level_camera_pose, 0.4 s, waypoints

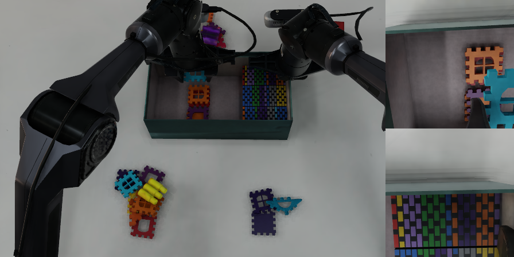R 130 779 456, 1 97 24, 100 0 -5, 2. L -58 747 445, 4 100 8, 100 -3 -6, 47. Camera 856, -8 91 40, 100 8 0
R533695364501597524600500495002 L485687361504600508600497494047

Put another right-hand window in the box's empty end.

R533695364501597523600500495000 L485706361499600500600501494035
